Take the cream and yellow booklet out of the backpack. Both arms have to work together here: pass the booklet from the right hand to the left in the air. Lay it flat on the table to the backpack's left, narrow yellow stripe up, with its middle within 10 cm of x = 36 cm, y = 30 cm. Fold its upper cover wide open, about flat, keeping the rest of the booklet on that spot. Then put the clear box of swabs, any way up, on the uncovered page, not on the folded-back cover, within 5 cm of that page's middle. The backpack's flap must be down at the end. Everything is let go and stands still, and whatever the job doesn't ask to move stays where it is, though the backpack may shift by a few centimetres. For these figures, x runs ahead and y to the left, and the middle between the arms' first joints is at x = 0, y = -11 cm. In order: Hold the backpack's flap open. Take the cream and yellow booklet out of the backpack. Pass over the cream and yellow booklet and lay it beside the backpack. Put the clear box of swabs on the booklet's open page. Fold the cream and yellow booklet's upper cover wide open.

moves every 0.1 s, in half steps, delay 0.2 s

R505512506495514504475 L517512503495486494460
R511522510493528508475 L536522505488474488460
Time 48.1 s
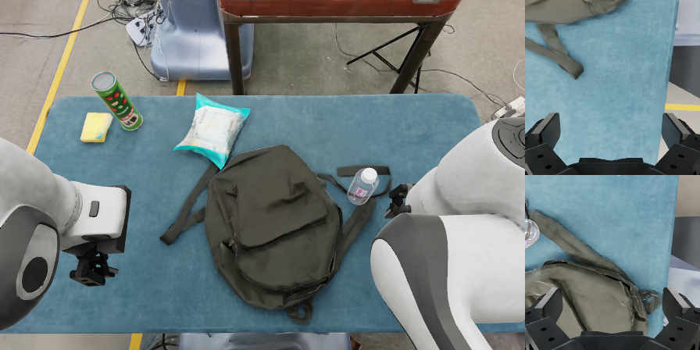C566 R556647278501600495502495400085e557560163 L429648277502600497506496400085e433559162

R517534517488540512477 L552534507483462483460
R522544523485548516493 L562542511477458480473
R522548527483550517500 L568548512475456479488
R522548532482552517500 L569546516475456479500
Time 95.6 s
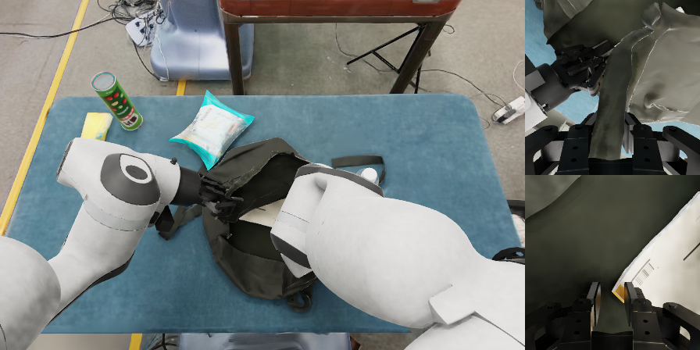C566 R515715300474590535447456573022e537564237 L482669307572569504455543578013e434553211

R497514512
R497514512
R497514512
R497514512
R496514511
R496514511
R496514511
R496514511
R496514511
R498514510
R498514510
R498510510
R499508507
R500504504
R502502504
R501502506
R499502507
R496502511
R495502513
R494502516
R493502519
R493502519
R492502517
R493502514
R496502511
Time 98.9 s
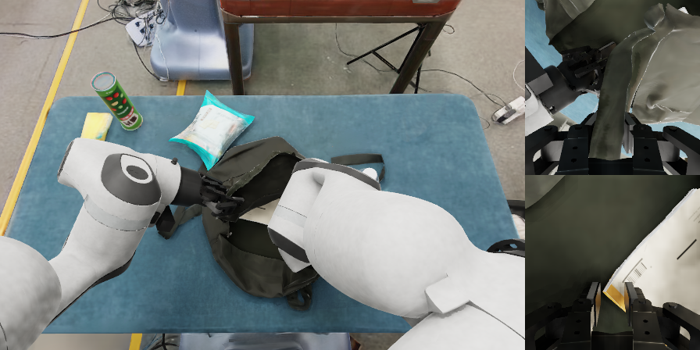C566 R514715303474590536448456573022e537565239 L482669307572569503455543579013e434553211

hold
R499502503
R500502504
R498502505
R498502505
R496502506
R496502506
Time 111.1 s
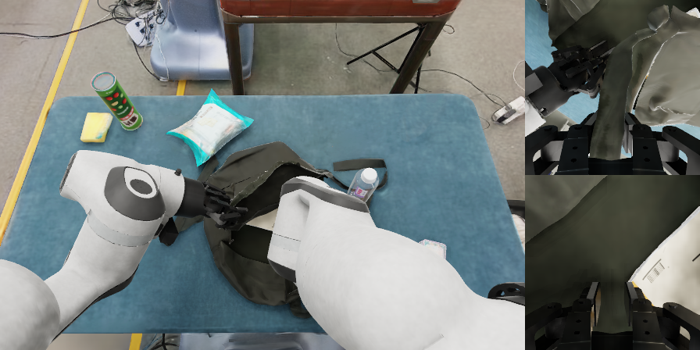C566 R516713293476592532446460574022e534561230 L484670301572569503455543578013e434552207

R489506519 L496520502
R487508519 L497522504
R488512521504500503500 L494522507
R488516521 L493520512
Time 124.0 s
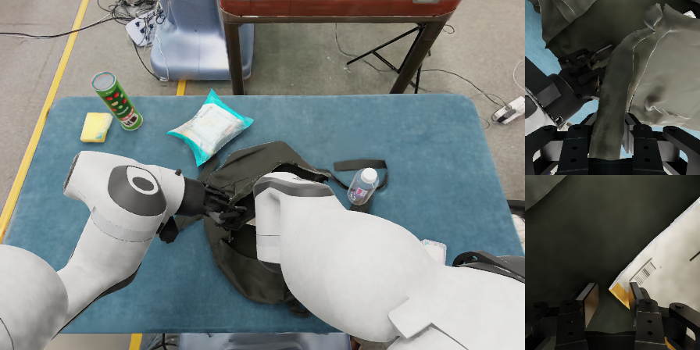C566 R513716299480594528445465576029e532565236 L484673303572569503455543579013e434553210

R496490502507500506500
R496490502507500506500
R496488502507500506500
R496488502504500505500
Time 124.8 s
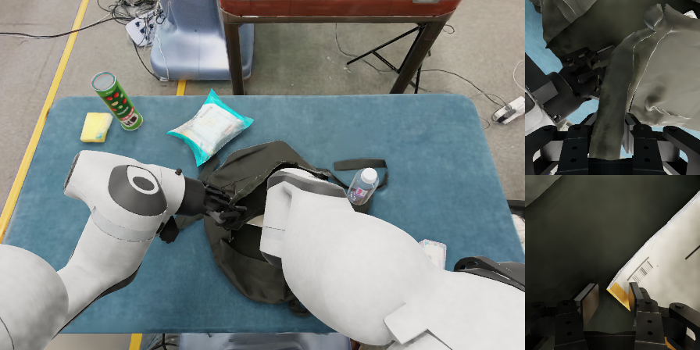C566 R513716300477592532446461574029e531565235 L484672303572569503455543578013e434553210

R496488497
R496490497
R498492496
R501494493
R503498492
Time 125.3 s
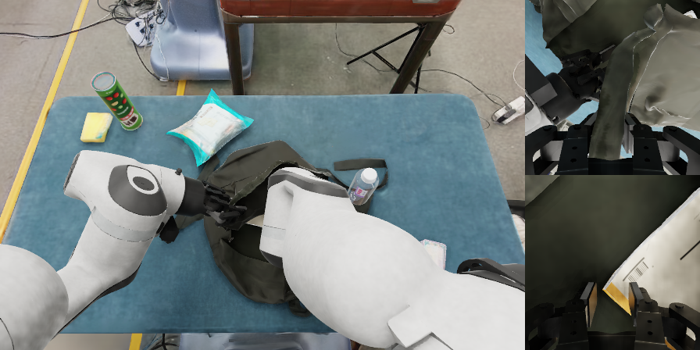C566 R513715301476592532446460574029e531565235 L484672303572569503455543578013e434553210

R504498494
R501498497
hold
hold
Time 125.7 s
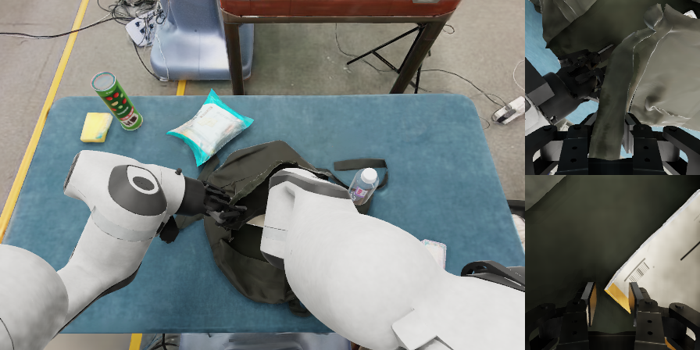C566 R513714300476592532446460574029e532564234 L484672303572569503455543578013e434553210

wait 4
R498502501
R498504501
R499504503
R497506504
R497506504
R495506504
R496508506
R494508507
R494510507
R494510507
R494510507
R494510507
R496510506
R496510506
R497510508
R499510507
R501508506
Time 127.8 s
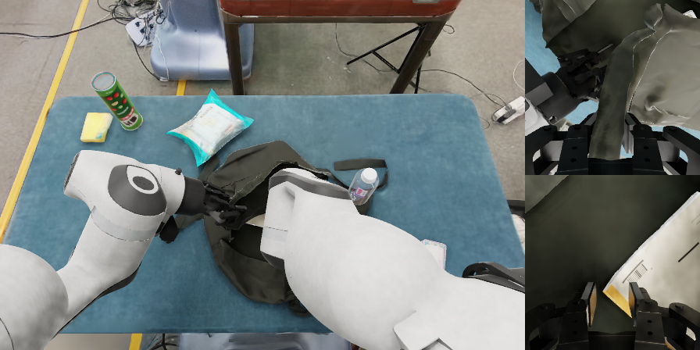C566 R512714300475591532446459574029e532564234 L484672303572569503455543578013e434553210

R502506504
R501504502
R501504502
R501504502
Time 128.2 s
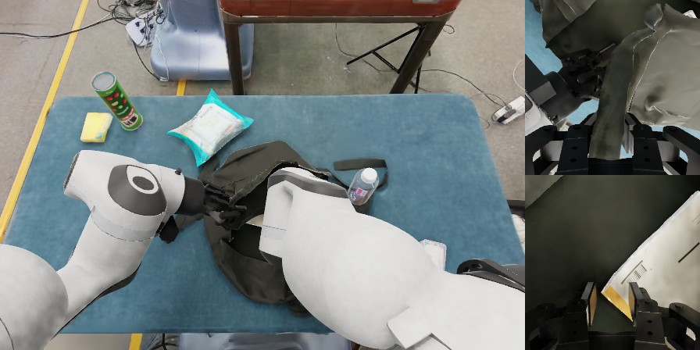C566 R512715301476591533446459574029e531565235 L484672303572569504455543578013e434553210

R501504502
R501504502
R501504502
R503504501
R503504501
R503504501
R503504501
R501504502
R501506502
R502506504
R502508504
R502508504
R502508504
R501508502
R501508502
R501508502
R501508502
R501508502
R501508502
R501508502
R501508502
R501508502
R501508502
R501508502
R503498501
R504490500
R504482500502500499500
R504474500503500501500
R503468505509500505500
R502462508513500509500
R501458511519498513500
R498454510521498517500
R497458504518498514500
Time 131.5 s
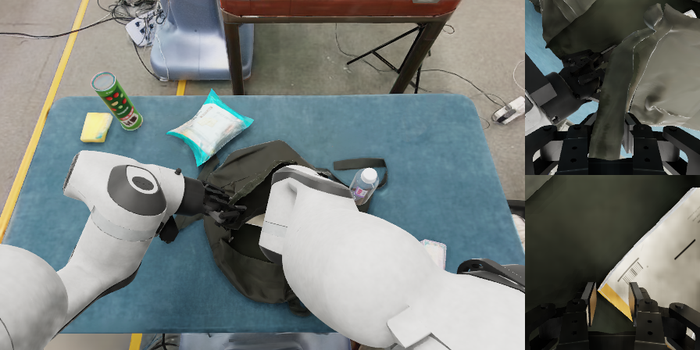C566 R512714302475590535447457573029e531565235 L484672303572569504455543578013e434553210

R498462492511498510500
R499466483506498508500
R499470478503498507500
R498470477502498508500
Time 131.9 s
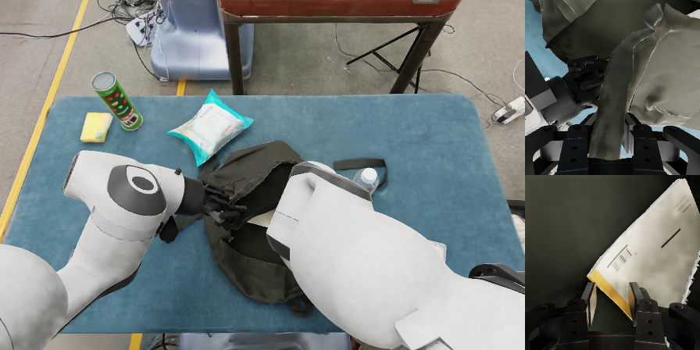C566 R512713306472586542449450570029e531564234 L484672303572569504455543578013e434553210

R501472478502500508500
R501472479502500508500
R500474487503500505500
R498480492
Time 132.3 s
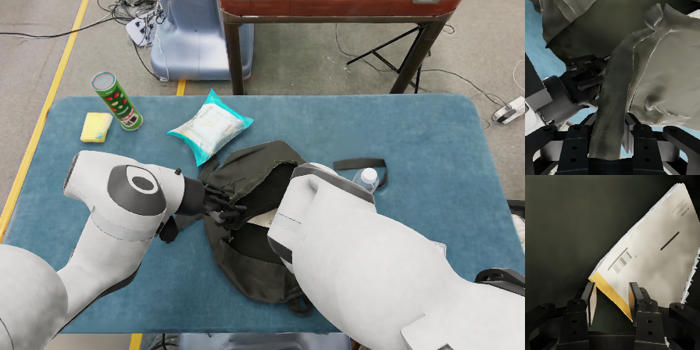C566 R512712304471586542449449569029e532563233 L484672303572569504455543578013e434553210

R496486500
R497496504
R498504505
R500508504
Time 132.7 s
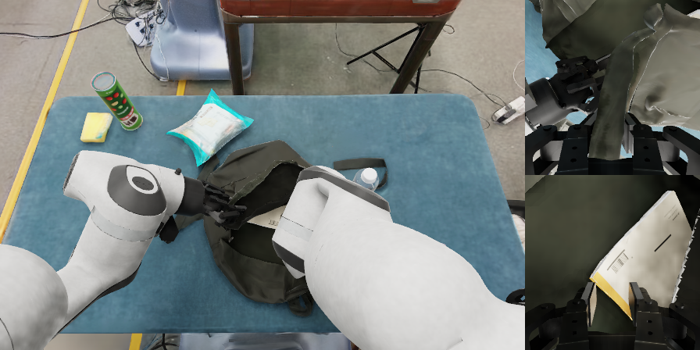C566 R512708302469585543451447569029e535561229 L484672303572569504455543578013e434553210

R502508504
R502508504
R502508504
R502508504
R502508504
R502508504
R500506504
R499504507
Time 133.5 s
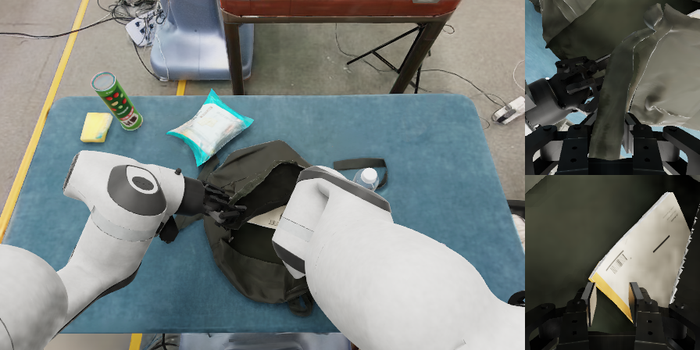C566 R512708302468585543450447569029e535561229 L484672303572569504455543578013e434553210

R497500508
R498500505
hold
hold
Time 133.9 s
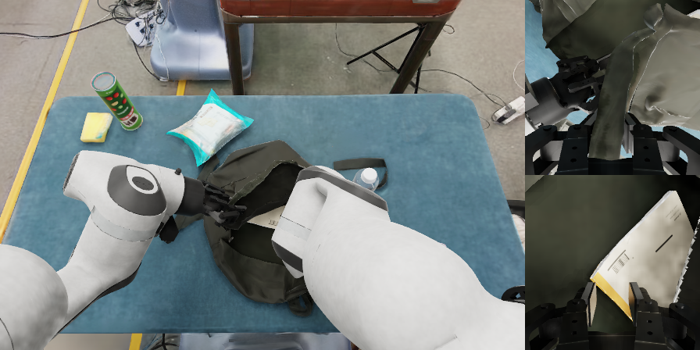C566 R512709303469585543450447569029e535561230 L484672303572569504455543578013e434553210

hold
R499506507504500503471
R498516514507500506471
R499520516507500506473
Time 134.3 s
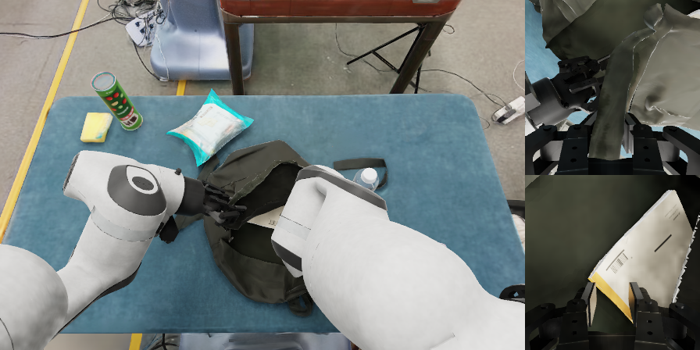C566 R512709303469585543450447568028e535561230 L484672303572569504455543578013e434553210

R501524513506500504488
R501524506
R497520504
R495518503
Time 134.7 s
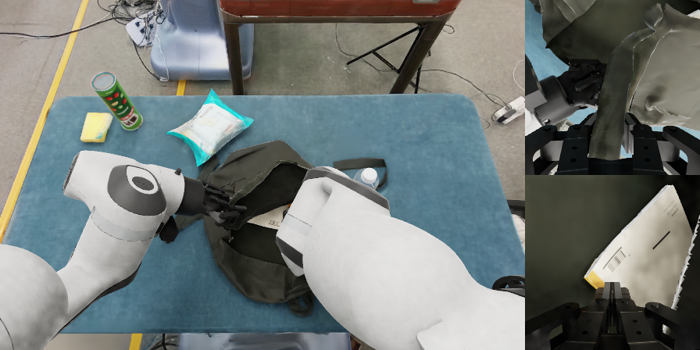C566 R512711305466582546451443567001e533563232 L484672303572569504455543578013e434553210

R495516503
R497514499
R499512494
R501512488
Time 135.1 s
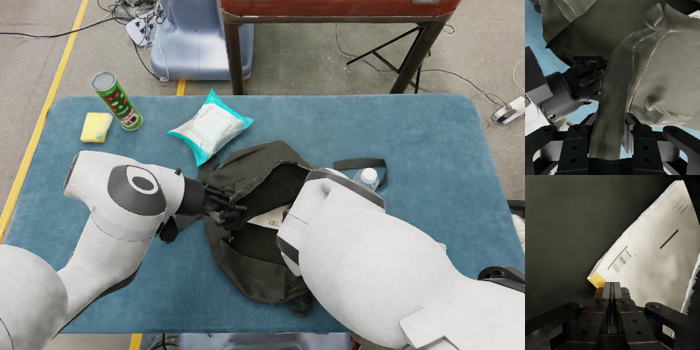C566 R512714306466582546451443566001e532564234 L484672303572569504455543578013e434553210

R503510483
R505510478
R507510472e490498489
R512510468e491496486
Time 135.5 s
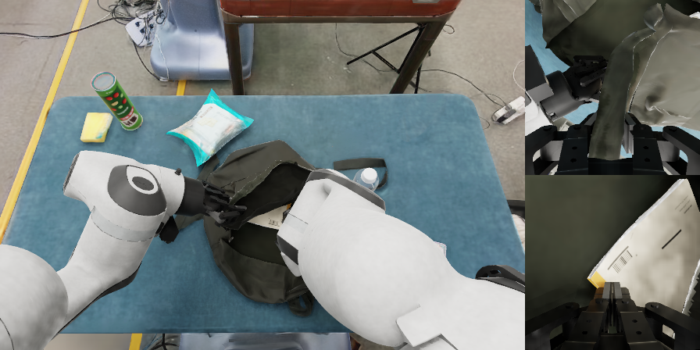C566 R512714306467582547451443566001e532564234 L484672303572569504455543578013e434553210

R513510463
R514510458
R513510456
R514510454
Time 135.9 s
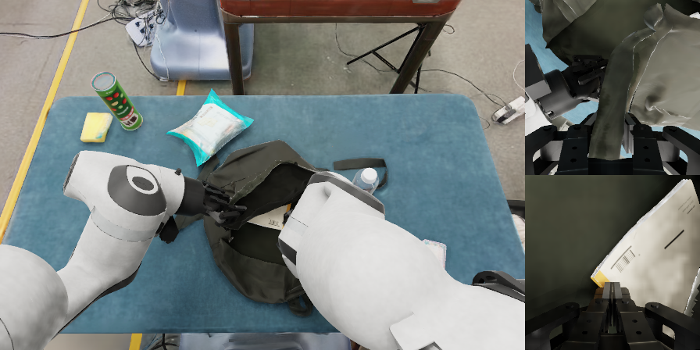C566 R512714305467581547451442565001e530564233 L484672303572569504455543578013e434553210

R516508449
R518508445
R520508440
R519508442
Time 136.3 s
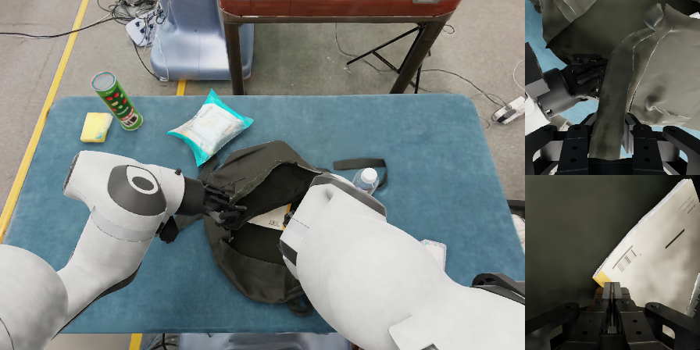C566 R513714304466581548452441565001e530564232 L484672303572569504455543578013e434553210

R517508446
R507500459
R501494473
R499494474
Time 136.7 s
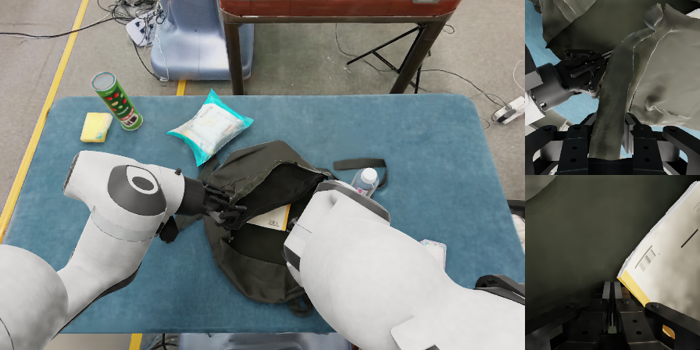C566 R515716300467582547451443566001e531564232 L484672303572569504455543578013e434553210

R499494474
R499494474
R499494478
R499494487
R498494496
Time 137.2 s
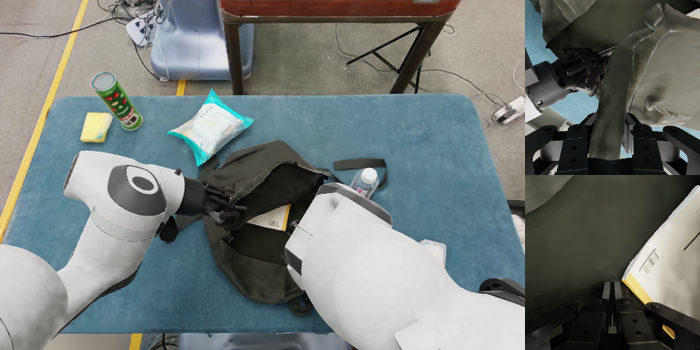C566 R515716298467582546451443566001e531563231 L484672303572569504455543578013e434553210

R498494505
R498494510
R496494511
R498496510
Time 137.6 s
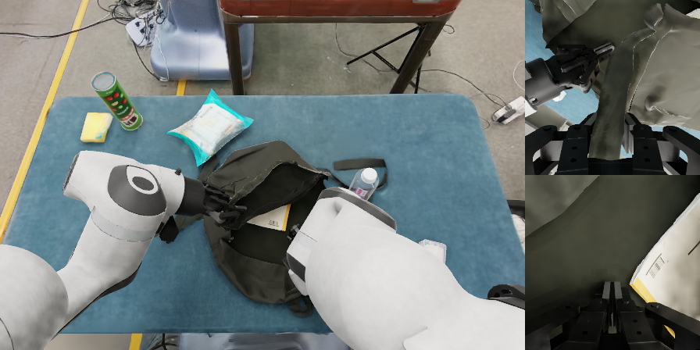C566 R515716296467583545451444567001e532562230 L484672303572569504455543578013e434553210

R500498509
R502498508
R501500506
R501500506
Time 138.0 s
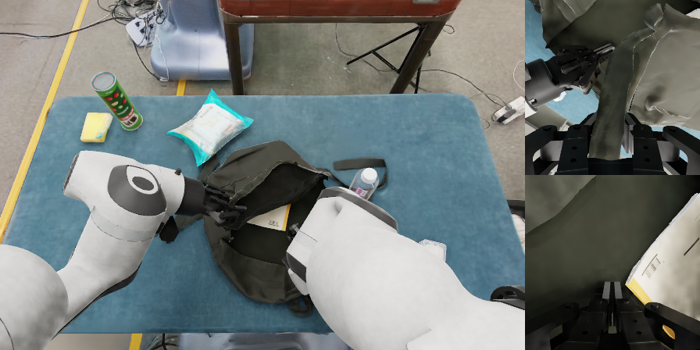C566 R515715296466582546451443566001e532562230 L484672303572569504455543578013e434553210

R501502506
R500502504
R502502504
R503504501
R503504501
R504504500
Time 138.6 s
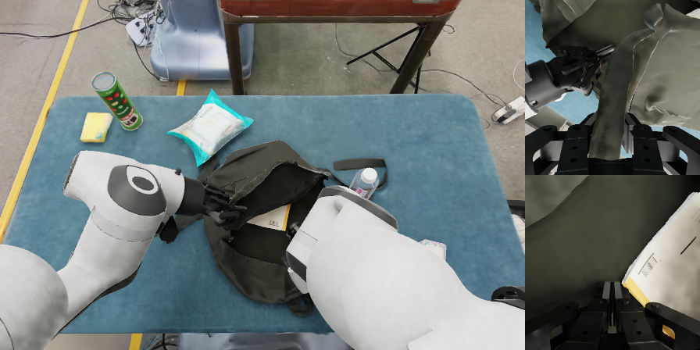C566 R515715297466582546452442566001e532562230 L484672303572569504455543578013e434553210

R495492503496500497526
R487482506493500494526
R484480508490500493525
R480482505488500493511
R481488502486500493500
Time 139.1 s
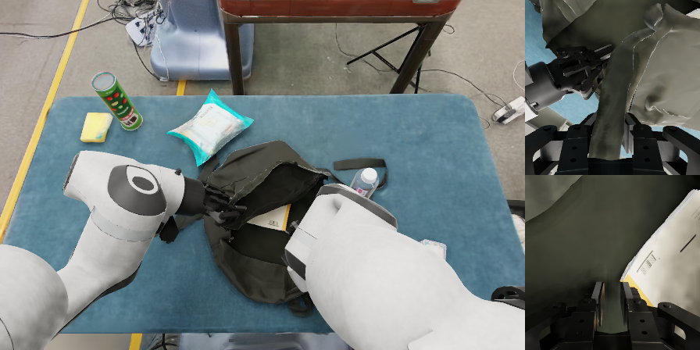C566 R515714298468583546451444566021e532562230 L484672303572569504455543578013e434553210

R485494501484502494500
R489498501483502492500
R492502502483502492500
R495506504485502492500
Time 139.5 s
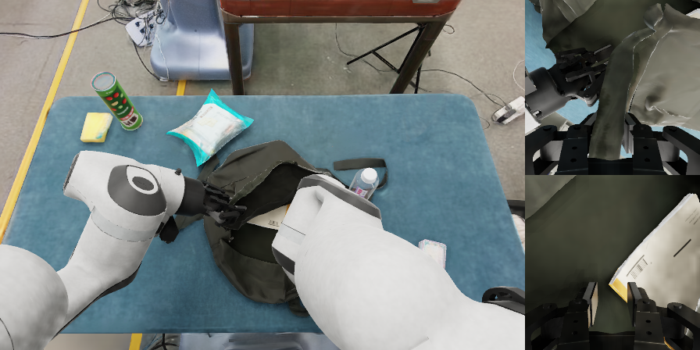C566 R512712299471586541448449569027e532562230 L484672303572569504455543578013e434553210

R495510504485502492500
R497514504488502493500
R497518504490502493500
R497520504493502494500
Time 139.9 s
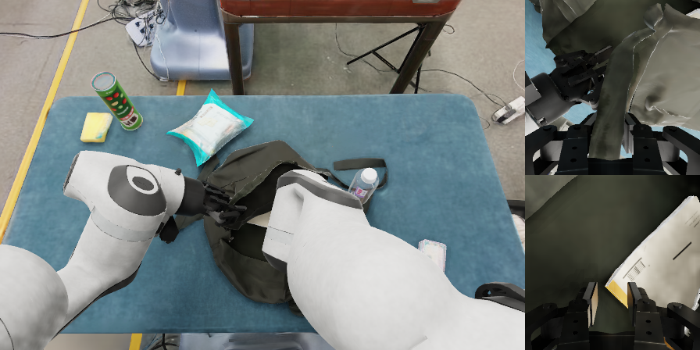C566 R511711299473589536447455572027e532562230 L484672303572569504455543578013e434553210

R500520504493502494500
R500520504494502496500
R498520505494502496500
R497520504496502497500
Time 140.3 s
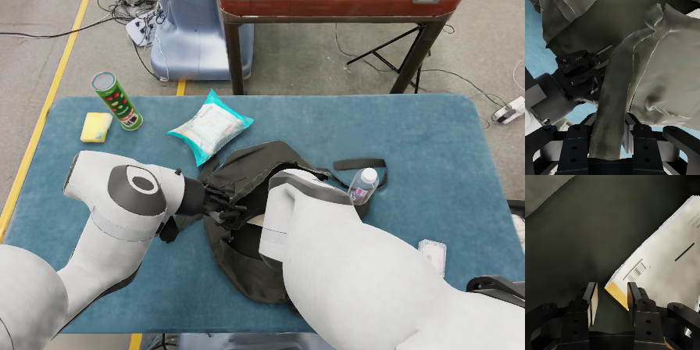C566 R511712300474590534446457573027e531563231 L484672303572569504455543578013e434553210

R497518504
R495518504
R495518504
R495516504
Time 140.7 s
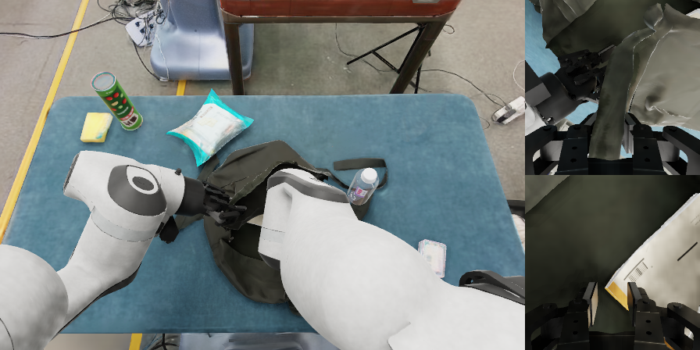C566 R511713300475591534446458573027e531564232 L484672303572569504455543578013e434553210

R495516503
R496514502
R496514500
R496512500
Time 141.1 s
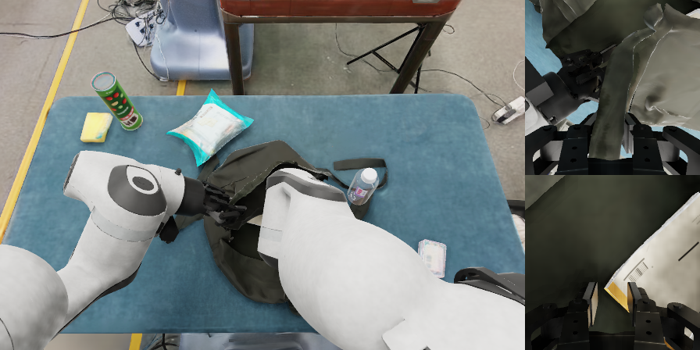C566 R511714301475591534446458573027e530564233 L484672303572569504455543578013e434553210

R496512500
R496510500
R496508500
R495506498
R495504498
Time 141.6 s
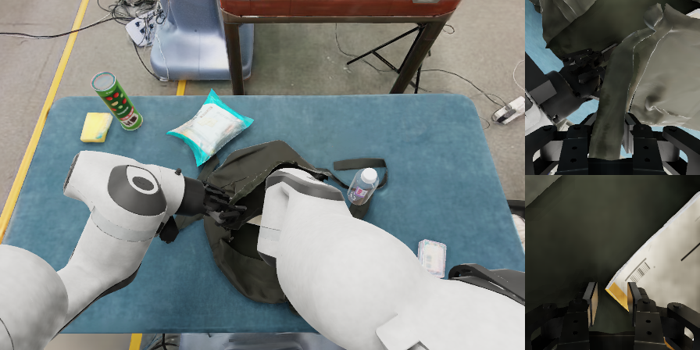C566 R511715301476591533446459573027e529565234 L484672303572569504455543578013e434553210

R495504498
R495504498
R495504498
R495504498
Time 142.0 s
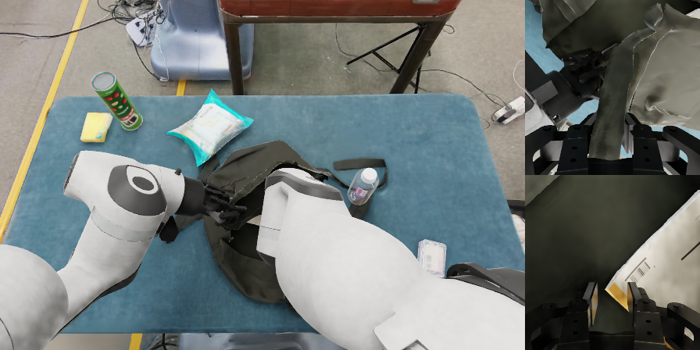C566 R511715301476591533447459574027e529565234 L484672303572569504455543578013e434553210

R496504497
R496504497
R496504497
R496504497
R499494494498498501509
R503484488498498501509
R505480478498500501508 L503492492
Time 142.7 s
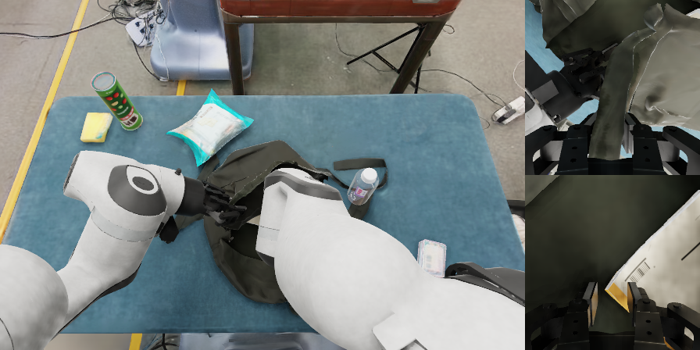C566 R511715301476591533446459574027e529565234 L484672303572569504455543578013e434553210

R517478466 L506486484
R523478459 L509480476
R526476448 L511476466
R528476438 L512476459
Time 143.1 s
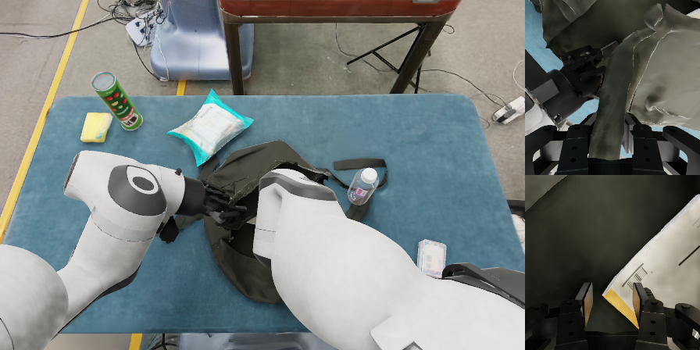C566 R510715301476592533446460574036e529565234 L484672303572569503455543578013e434553210

R529476434 L510476451
R527476443 L510478447
R523476456 L509478445
R520476468 L506480446
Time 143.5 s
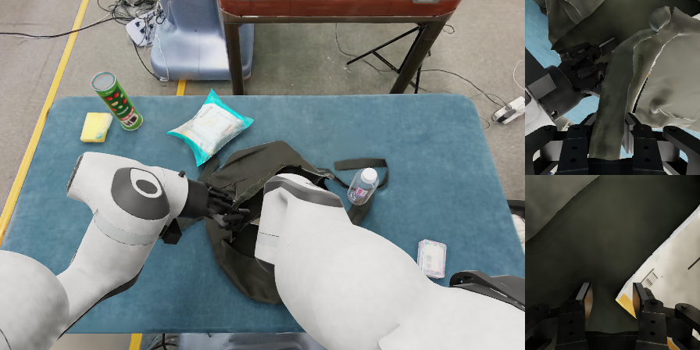C566 R511715296477592532447461575036e530564232 L486672300572569502456544578013e434552209

R518476478502496499500 L505482449
R516478486501496497500 L499488461504496498490
R513480494498496496500 L495494471505496497490
R506480504496496497500 L493494486505496497490
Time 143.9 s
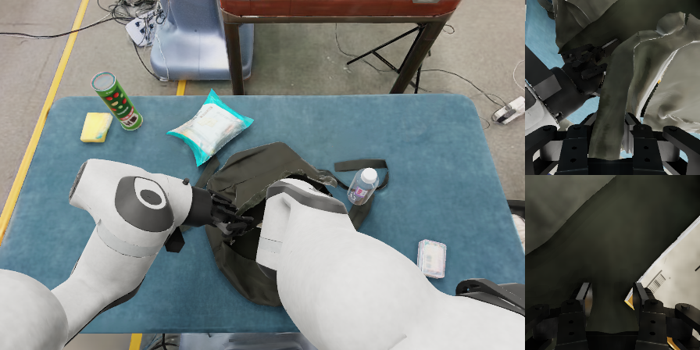C566 R512715293477592531447462576036e530563231 L487672296572570501456544579013e434552205

R499482512496498497500 L491494495505496497490
R496484515495500498500 L490492502505496497490
R497486517496500497500 L488492508505496497490
R498486519496502497500 L487492510505496497490
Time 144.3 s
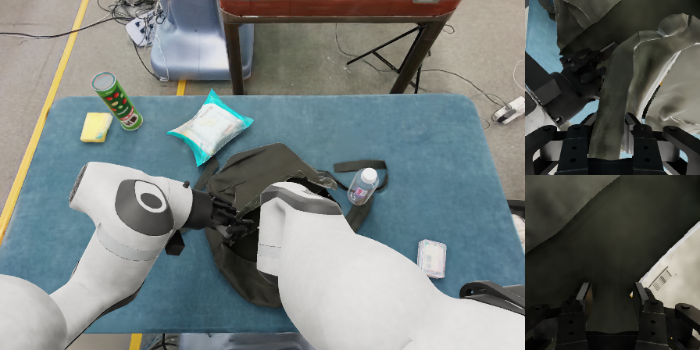C566 R513714292479594528444465575036e531563230 L487672295572570501456544578013e434552205

R500488518 L485492516505496497490
R499490521496502497500 L484494518505496497490
R500492520 L486496518
R501494515 L487498515
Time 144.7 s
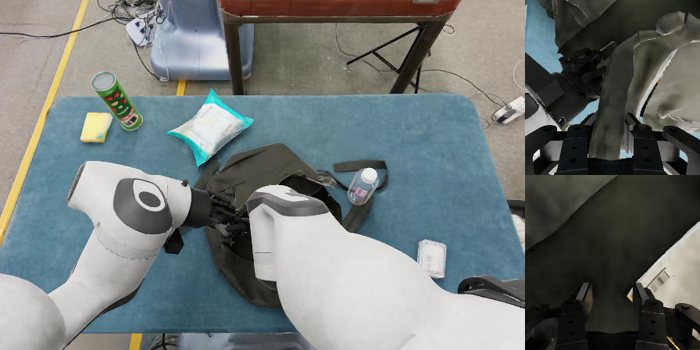C566 R513714293481595526444468576036e532563231 L487671296572570502456544578013e434552205

R502494510 L490500511
R504496509 L493502508
R504496509 L494502505
R504496509 L494502505
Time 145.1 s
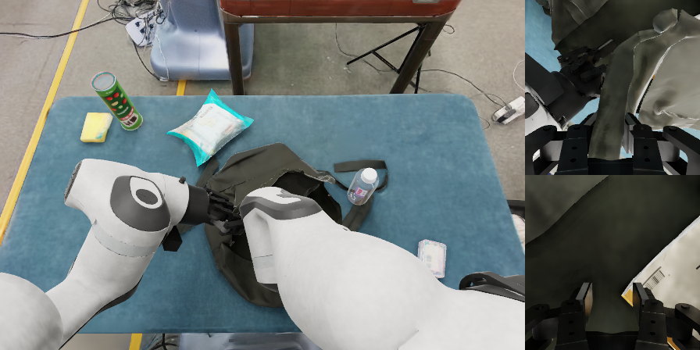C566 R512713294481595525444469577036e533563232 L486671298572570503455543578013e434552205

R503496507 L494502505
R503496505 L493502503
R500498504 L495502503
R499498503
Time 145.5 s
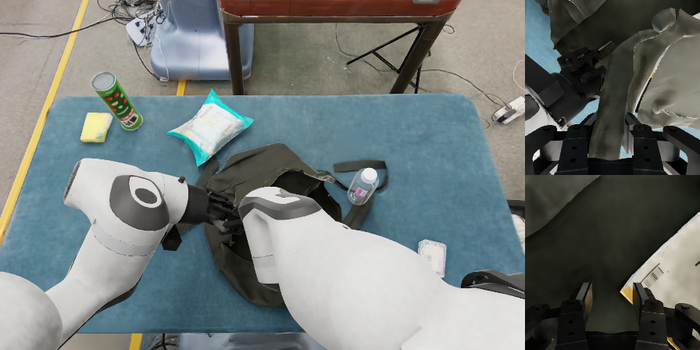C566 R513713295482595525444469577036e533563232 L486671298572570503455543578013e434552205

hold
L504500498
L505498497
L505496497
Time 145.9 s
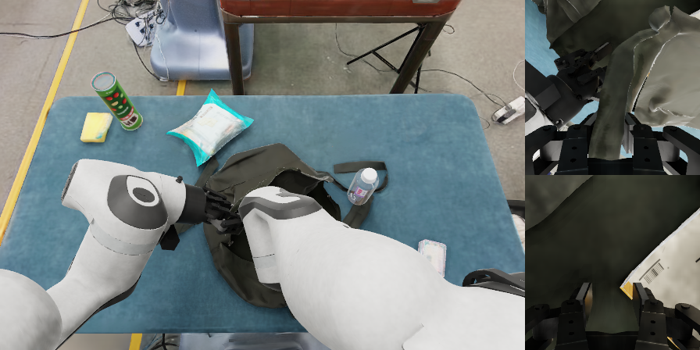C566 R513713295482595525444469577036e533563232 L485671299572569504455542579013e434552205

L505496497
L505496496
L503496496
L503496496
L503496496
L501496497
R495500504 L501496497
R493500510 L501496497
R492502515 L501496497
R489504519 L501498497
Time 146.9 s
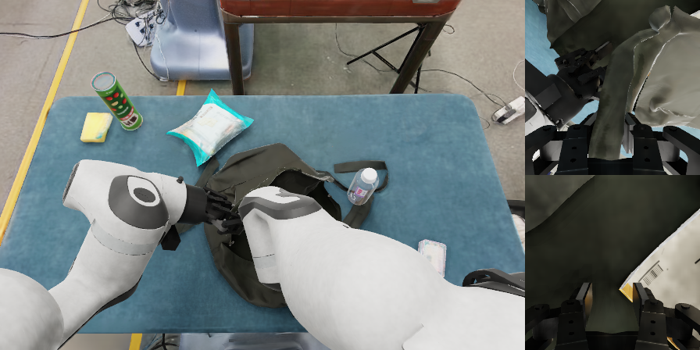C566 R513713295482595525444469577036e533563232 L485671299572569504455542579013e434552206

R491508518
R492512517
R495514513
R494516516
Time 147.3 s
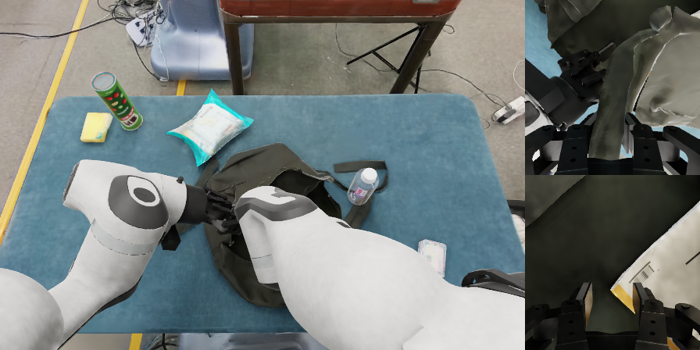C566 R511712296481595525444468577036e533563232 L485671299572569504455543579013e434552206

R492518517
R492520517
R491520519
R491522519
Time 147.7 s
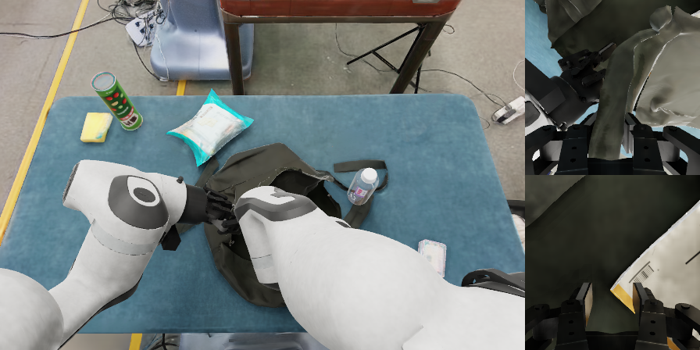C566 R511712297481595525444468577036e533563232 L485671299572569504455543578013e434552206

R490524520
R490524520
R491524519
R491524519
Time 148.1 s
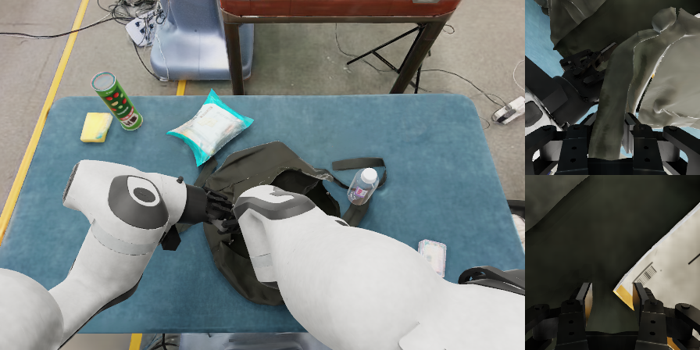C566 R511713297481595526444468577036e533563233 L485671299572569504455543578013e434552206

R492522517
R494520516
R494520516
R495518513
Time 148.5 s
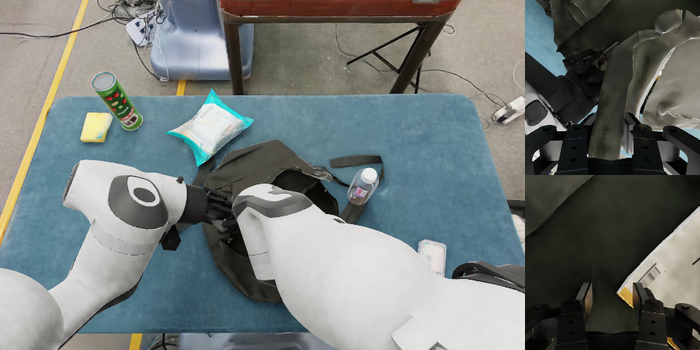C566 R510713298481595525444468577036e532564234 L485671299572569504455543578013e434552206

R497518512
R498514510
R501508506
R503506501
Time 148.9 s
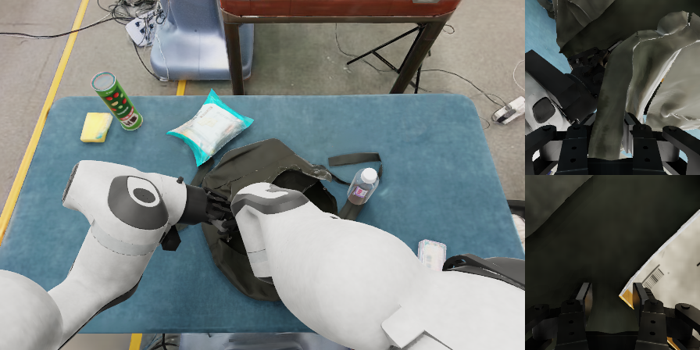C566 R510715299482595525444469577036e531565235 L485671298573569504455543579013e434552205

R504506500
R504504500
R504504498
R504504498
